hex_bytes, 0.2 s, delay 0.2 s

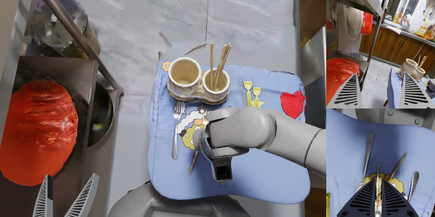R 77 835 80, -1 100 5, -99 0 -15, 14. L -257 627 -18, 9 38 92, 95 -30 3, 119. Camera 857, -7 97 22, 100 7 0

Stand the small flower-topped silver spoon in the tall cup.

8087FD806800800800E4080080080080080080001F
